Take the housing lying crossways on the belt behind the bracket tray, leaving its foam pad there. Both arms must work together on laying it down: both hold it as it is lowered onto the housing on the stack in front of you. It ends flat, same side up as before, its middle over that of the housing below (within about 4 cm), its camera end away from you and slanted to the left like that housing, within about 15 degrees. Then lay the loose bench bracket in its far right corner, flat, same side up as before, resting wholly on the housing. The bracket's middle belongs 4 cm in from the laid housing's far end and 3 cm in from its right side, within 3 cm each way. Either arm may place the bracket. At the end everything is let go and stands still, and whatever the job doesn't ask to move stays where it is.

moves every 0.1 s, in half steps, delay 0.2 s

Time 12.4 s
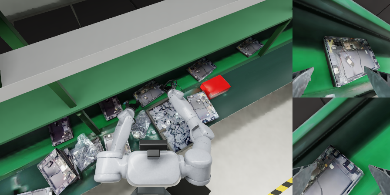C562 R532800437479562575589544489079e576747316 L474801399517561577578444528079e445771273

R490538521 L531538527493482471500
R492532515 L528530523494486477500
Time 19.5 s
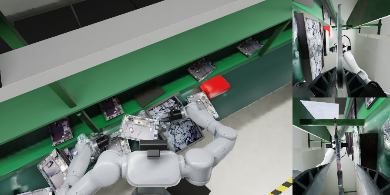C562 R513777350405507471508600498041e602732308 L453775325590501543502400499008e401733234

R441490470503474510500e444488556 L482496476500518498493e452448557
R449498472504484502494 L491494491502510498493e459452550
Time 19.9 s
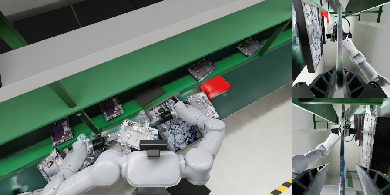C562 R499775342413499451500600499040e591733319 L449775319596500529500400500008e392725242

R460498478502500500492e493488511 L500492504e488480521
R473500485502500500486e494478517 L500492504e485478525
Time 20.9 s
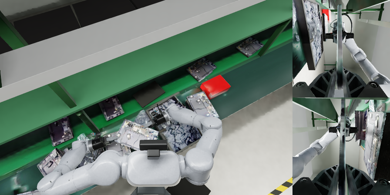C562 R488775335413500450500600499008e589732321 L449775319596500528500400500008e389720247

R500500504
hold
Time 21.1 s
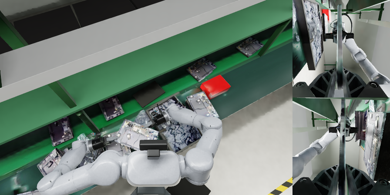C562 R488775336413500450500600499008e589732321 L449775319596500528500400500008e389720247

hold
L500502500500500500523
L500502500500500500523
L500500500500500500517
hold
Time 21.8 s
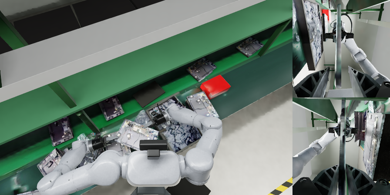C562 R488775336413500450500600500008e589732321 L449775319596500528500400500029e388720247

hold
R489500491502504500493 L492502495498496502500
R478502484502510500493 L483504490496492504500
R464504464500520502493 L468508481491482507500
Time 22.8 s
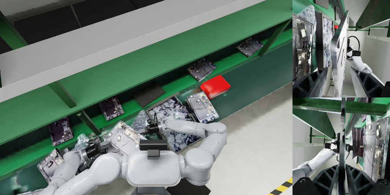C562 R473778326403502475501600504008e595735313 L438778312587515548511401510034e394712231

R458516455498518500493 L474524461494476521500e577506416
R458518455498516500493 L473520467496476520495
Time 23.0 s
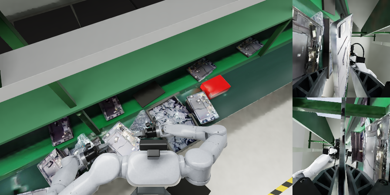C562 R469780323402503483502600505008e595738311 L435781308582522553517403514035e399710224

R461516454498514500493 L476520465496480520495
R466514460500512500493 L477518467496484518495e568506451
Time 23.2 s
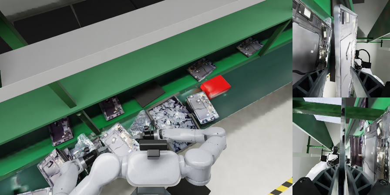C562 R465781320401503490503600506008e595741309 L432783304575529559523404518034e406710216

R472510465500510500493 L481516472496486516500e571516455
R482504476 L487504493501488508481
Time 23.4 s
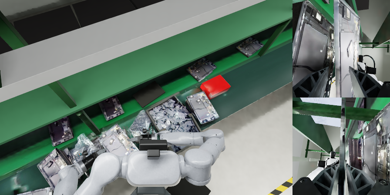C562 R462783317400504496504600506008e593744307 L430785300569536563529407521030e412709211

R494500485 L496498500502496502482
R499500494 L500500502502500500490
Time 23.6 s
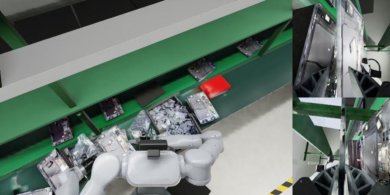C562 R459784314400504500504600506008e592746306 L428787298564540565532408524025e418711207

R499500494
R499500494
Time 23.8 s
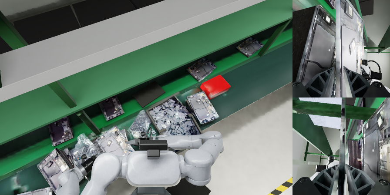C562 R459784314400504500504600505008e592746306 L428787298564540566532408524014e419711206

R499500494
R504504484500498500505 L495504512500520500500
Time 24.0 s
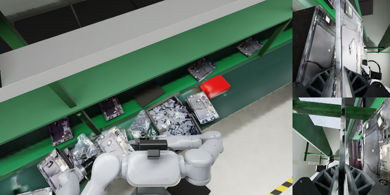C562 R459784314400504500504600506008e592746306 L428787298564539566532408523014e418711207

R507510473 L492508523502540502500
R510512467e508510479 L490510533504548504500
R508514467e506510479 L494510534502548502500e416520588
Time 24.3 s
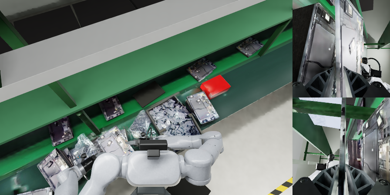C562 R459785313400504500504600506008e592747305 L428787299569539560534408520014e413712210

R504508478 L498506522500528502500e454514553
R501502490 L499500512500506500500
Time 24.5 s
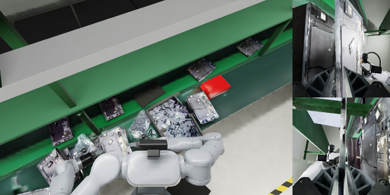C562 R460786310400504499504600506008e593747304 L427789302578540548538409513014e404713218

R500500496
R500498496
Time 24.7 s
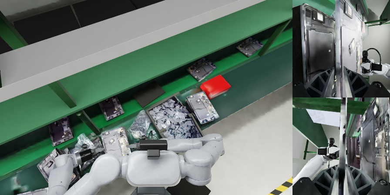C562 R460787308400504500504600506008e593748303 L426789304581540542540409510014e400715223

R500498496
R500500496
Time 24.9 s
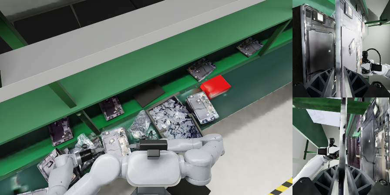C562 R460787308400504499504600506008e593748302 L426789304581540542540409510014e400715223

hold
R500508498503500490506 L500508500502500502500
R502514498508502483500 L502514500502500504500
R504524504515502469509 L504520502504500504500
R505534509520502460500 L504526504508500503508
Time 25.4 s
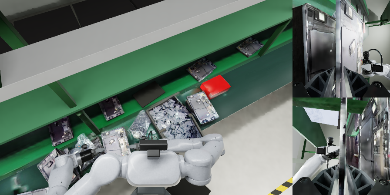C562 R460788307400508499508599507008e594747303 L426790304581541542541409510014e400715223

R505532511524504460514 L504528504508500501500
R503534508524504462496 L504528504508500501500
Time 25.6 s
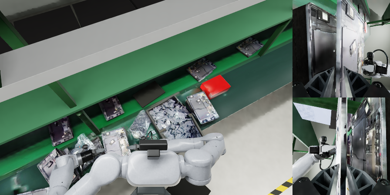C562 R460791307402520501520597513010e594746304 L426793304580542543542410509014e400716223

R501526506519504470495 L500524504508500503500
R499518506517504476500 L500520502508500503500
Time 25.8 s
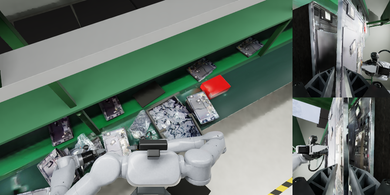C562 R461795308406535504535591521015e594745305 L427796304580541544543410506013e400718224

R503522506514504481500 L504514504508500501500
R501520506509502489500 L504510502506500501500
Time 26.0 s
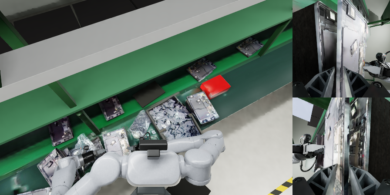C562 R461797307410543508544586526016e593745307 L426799304579541545544410504014e401720225

R503518506505502494505 L504506502
R503516506 L504502502504502498500e508516497
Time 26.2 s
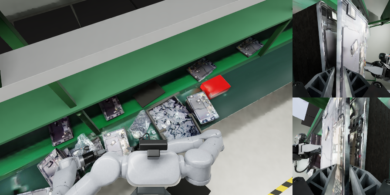C562 R461798308412547511548583530017e592745308 L426800304579541546545411502014e401721225

R504514504 L506500503e508514497
R504512504 L504498504
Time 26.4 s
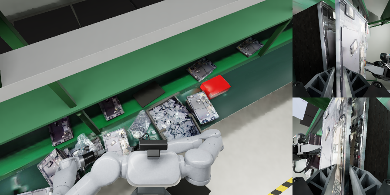C562 R461799308413548511549582531017e591745308 L426801304579541546546411501014e401722225

R504510504 L504496502
R504508504 L504494502
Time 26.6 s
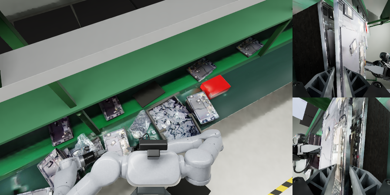C562 R461799308413548511549582531017e591745308 L426802304579541546545411501014e402723225

R504508504 L504494502
R504508504 L504496502
R504508504 L504496502
R504508504 L504494502
R503510506489502491514 L504496502488500495514
R503512506477502486505 L506496503475502489509
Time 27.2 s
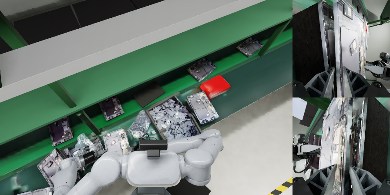C562 R461799308413548512549582531017e591745308 L426802304579540547545411501014e402723225

R503498512487502493506 L496498500482502496509
R508496515 L490496499
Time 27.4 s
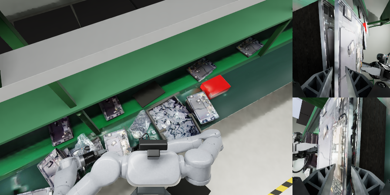C562 R461801307415552508552582525023e591745308 L427801304580541544542410507022e401723225

R517496514500502498505 L483498494500500500505e487482511
R522500516 L479498492e482482514
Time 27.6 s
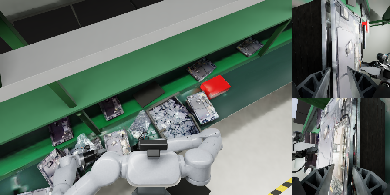C562 R461800308416553506553582522026e591745309 L427801304581541542541409510027e400722227

R530496519 L471500487
R536492520 L465496486
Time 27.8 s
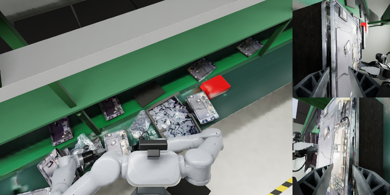C562 R462799308416554506553582522029e592744309 L425800304581540542540409510029e399721228

R536476520502502498505 L461480486498500504505
R534462520502502498505 L463466484498500504505
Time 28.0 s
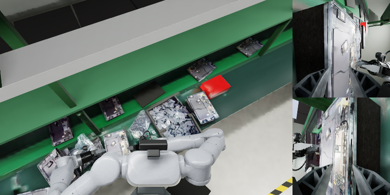C562 R465798309416553506553582522030e595742308 L423799303581540542540409510030e397719229

R520476516 L479478490
R511496513 L492498495
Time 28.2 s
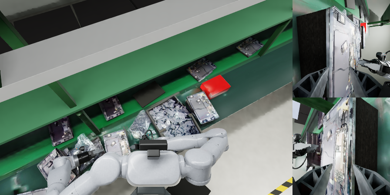C562 R468795309416553506553582522033e597739307 L419796302581541542540409510033e397717228

R505506509 L498502498
R505506509 L498502498
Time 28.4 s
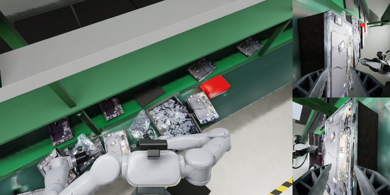C562 R469793310416553506553582523034e599737307 L418794301581541542541409510034e397715228

R505506509 L498504498
R505506509 L498504498
R503504508
R501502506
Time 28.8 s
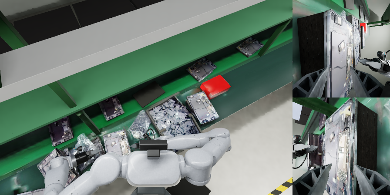C562 R470793310416553506553581523034e599737307 L418794301581541542541409510034e397715228

R502502504
hold
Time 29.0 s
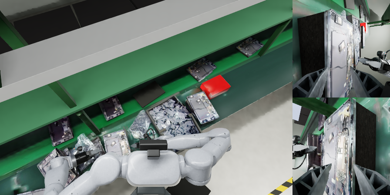C562 R470793311416554507554581522034e599737307 L418794301581541542541409510034e397715228

hold
hold
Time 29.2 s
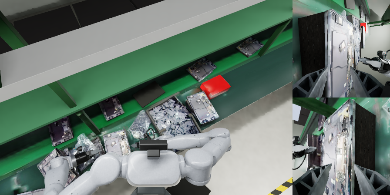C562 R470793311416554507554581522034e599737307 L417795301581542542541409511034e397715228

hold
R531494513496506500500 L529494527505500511505
R562488527494510501500 L557490554510498521505
R592484542494514501500 L588472584517498526507
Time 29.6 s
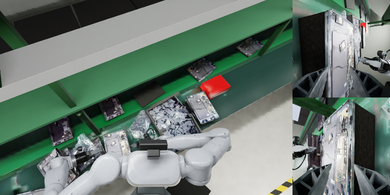C562 R471793312416554507554581521034e601736306 L418795302580544542543410511035e397715227

R609484550494516499500 L600468599519496530500
R627482558492520499500 L615462611523498533506
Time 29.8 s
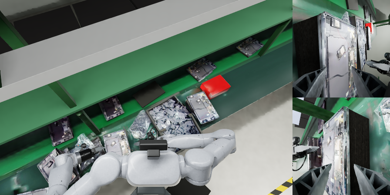C562 R478792314416553509554582517034e606732303 L424795308575550544552415509040e401717223

R636480561492522501500 L623462614523498533500
R642480565492522499500 L628460606525502531507e494548534
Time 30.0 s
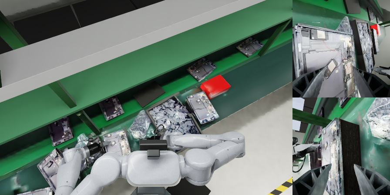C562 R488790319416553511554583512034e613725296 L434793318567557548563422505044e406723220

R646480568490522499500 L628462598525504533505e471542561
R644480567492522499505 L624476567521512530507
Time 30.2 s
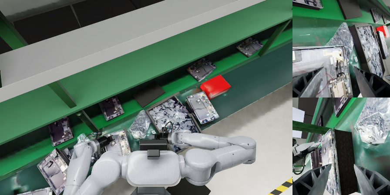C562 R501787324416552515553584505034e619716288 L445791330558562553573431501047e408729221

R642482565492524497505 L621474553524518523505
R629482558492522499500 L609494530520526524505
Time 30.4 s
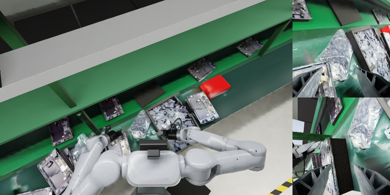C562 R515785331417552518553585498035e622709280 L457789338550565557581442496051e405733227

R617482553494518499500 L605506515515534526500
R596486544496514500500 L599526510509546531505
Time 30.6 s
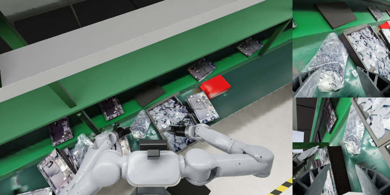C562 R528783336418553523552585491038e623704274 L467788343547566558586451486055e403738235

R579488536496512500500 L597542510504556537500
R542494519498506500500 L591552514502560540505
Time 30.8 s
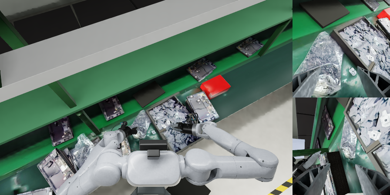C562 R539781341420553526551585486038e624701270 L478791343548569554588461472057e402743245

R515498508 L593556514500562540500e533544660
L587554515500558538500e516494693
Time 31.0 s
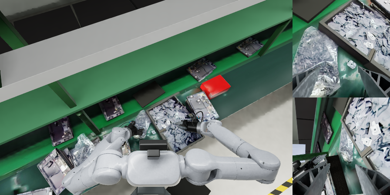C562 R546780344420554528551584483038e624700268 L486797343547577544585474454061e403749258

L575554514500556540500
L555548514502550538506
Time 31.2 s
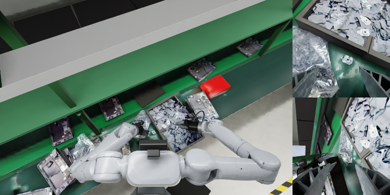C562 R547780345421554529551584483038e624700268 L496804343544583533576484437063e406752274

L546538517503542530506
L527516513502522516500
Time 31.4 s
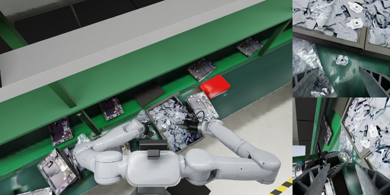C562 R547780345421554529551584483038e624700268 L502810343538589524565493424064e408748293

L509500511504508504500e511482533
L504498502
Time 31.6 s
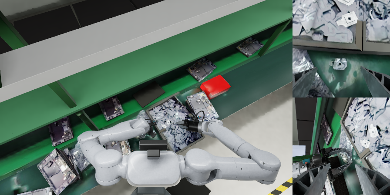C562 R547780345421554529551584483038e624700268 L506813344532592520555499417068e412744305

hold
hold
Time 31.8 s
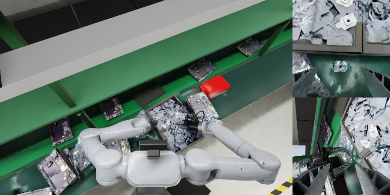C562 R547780345421554529551584483038e624700268 L507813345532593520554500416068e413742308

L502498502
hold
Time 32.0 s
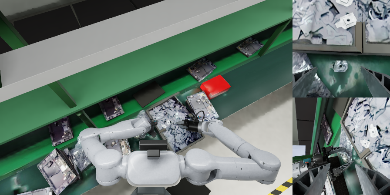C562 R547780345421554529551584483038e624700268 L507813345532593520553500415068e413742308

hold
hold
hold
